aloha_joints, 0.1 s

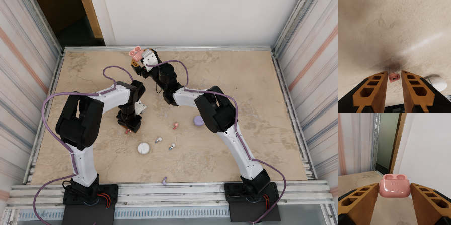R joints 38 145 101 51 -2 -13, 544 128 179, 76 63 12, 60 -77 22, 60. L joints -25 111 69 -57 0 3, 275 174 20, -12 6 -99, -50 -87 1, 22. Camera -177 17 950, 49 -1 -87, -2 -100 1
[-0.442, 1.929, 1.211, -0.989, 0.007, 0.060, 0.24, 0.664, 2.537, 1.763, 0.896, -0.028, -0.224, 0.65]

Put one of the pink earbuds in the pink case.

[-0.417, 1.855, 1.333, -1.119, -0.037, -0.010, 0.19, 0.664, 2.537, 1.763, 0.896, -0.028, -0.224, 0.20]
